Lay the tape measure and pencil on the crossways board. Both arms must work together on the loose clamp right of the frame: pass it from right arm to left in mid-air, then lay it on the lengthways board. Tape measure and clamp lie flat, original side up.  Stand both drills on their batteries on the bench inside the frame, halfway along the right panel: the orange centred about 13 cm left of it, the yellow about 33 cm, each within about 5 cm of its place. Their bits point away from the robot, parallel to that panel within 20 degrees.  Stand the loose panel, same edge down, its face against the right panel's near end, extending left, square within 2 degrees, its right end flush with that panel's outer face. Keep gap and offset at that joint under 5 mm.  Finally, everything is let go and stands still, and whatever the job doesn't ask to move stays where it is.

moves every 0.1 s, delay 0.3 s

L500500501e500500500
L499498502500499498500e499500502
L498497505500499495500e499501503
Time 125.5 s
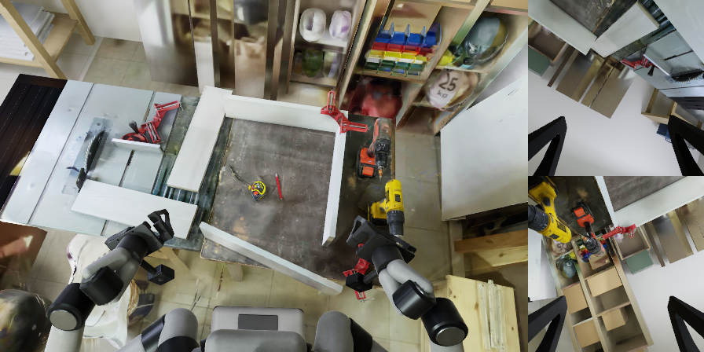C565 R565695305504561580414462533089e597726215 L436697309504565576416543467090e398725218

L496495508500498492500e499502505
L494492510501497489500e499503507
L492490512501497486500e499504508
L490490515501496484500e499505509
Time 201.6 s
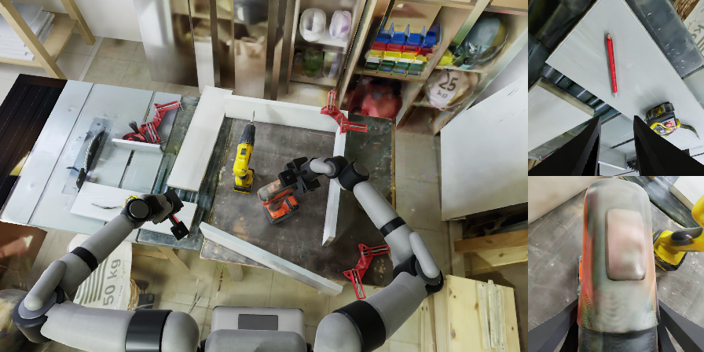C565 R520754356443582492458480589057e588702278 L423771341483596523420501440029e398682257

R500498509503501501490
R501498509502502501490
R501497508
R502497508
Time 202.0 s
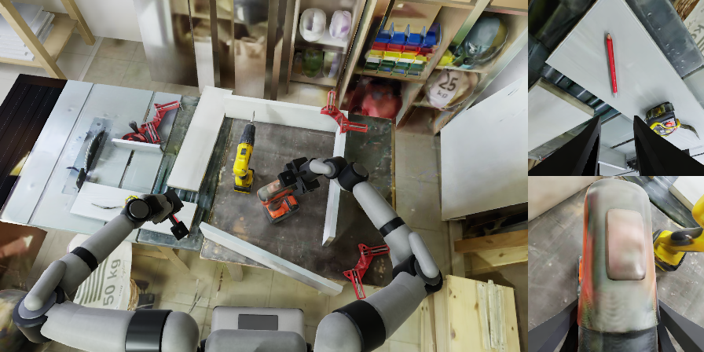C565 R519754356443582492457479588057e588702279 L423771341483596523420501440029e398682257

R502497508
R502497508
R502497508
R502497506
R502497504
R501497503
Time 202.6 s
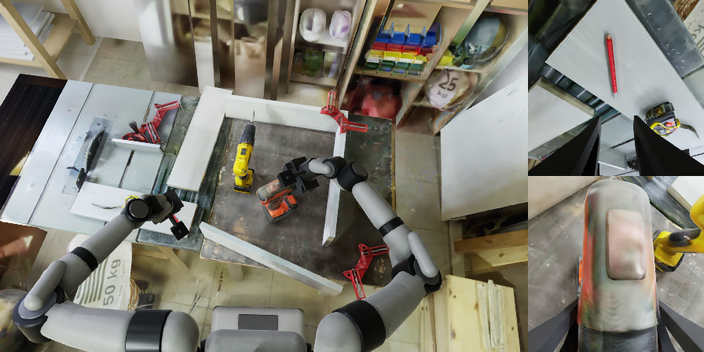C565 R519754357443582494458478588057e588702279 L423771341483596523420501440029e398682257

R501497502
R500497502
R499498501
R500498501
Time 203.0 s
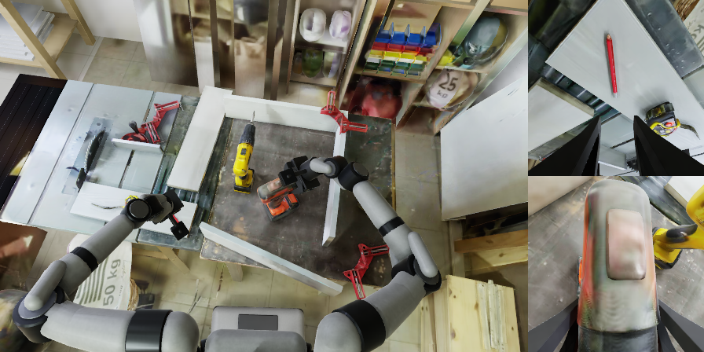C565 R520754358443582494459478589057e587703279 L423771341483596523420501440029e398682257

R500499501
R500500500
R499501500501500500532
R499500500501500500532
R499501499500499500529
R500510493497499499509
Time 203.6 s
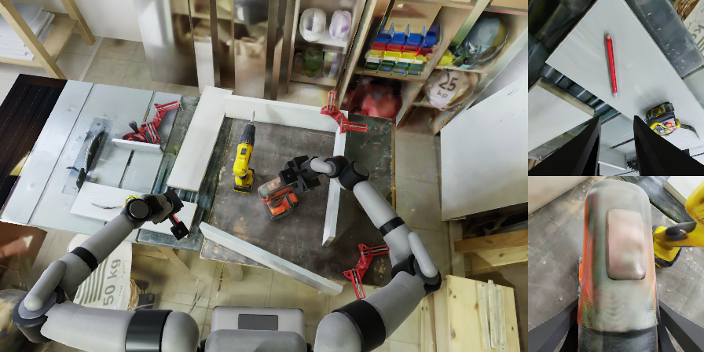C565 R520754358443582495460477589059e587702279 L423771341483596523420501440029e398682257

R500516490496499499500
R501512493497499499500
R502509495
R502504498
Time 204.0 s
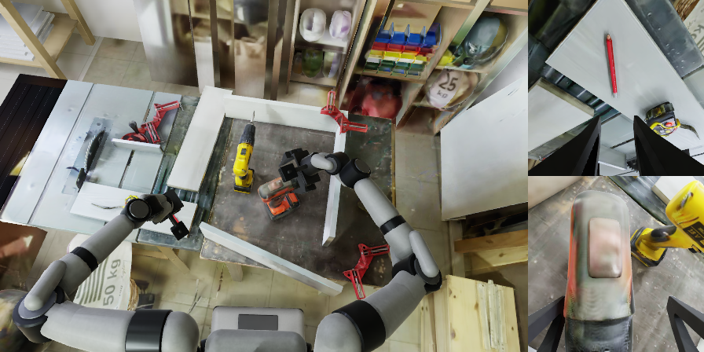C565 R519750360442581498460473588087e587702279 L423771341483596523420501440029e398682257

R501502498
R501502498
R501502499
hold
